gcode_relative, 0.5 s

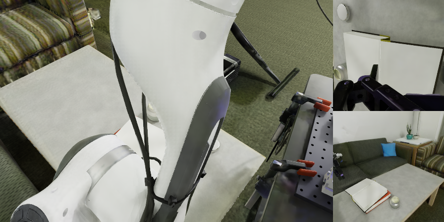R 444 287 182, 3 -54 -84, 0 84 -54, 89. Camera 254 452 771, 35 -57 -75, -85 -53 0

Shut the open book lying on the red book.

G91 G1 X15.3 Y16.3 Z-43.1 A-3.6 B-0.5 C0.3 S89.1
